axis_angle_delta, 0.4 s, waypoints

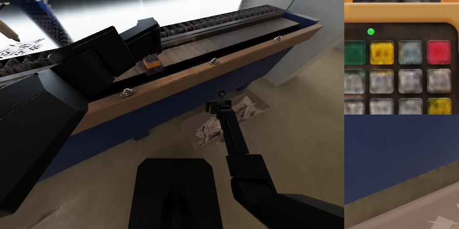R 604 -258 -221, 84 -6 -53, 2 -99 14, 99. L 779 159 -16, 43 21 -88, 46 -89 2, 80. Base. Camera 218 24 295, 50 0 -87, 0 -100 0

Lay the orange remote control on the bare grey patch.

right position: 0.0 0.0 0.0
left position: 0.4 -1.0 -0.4; gripper: 4.0
base: 0.0 0.0 0.0
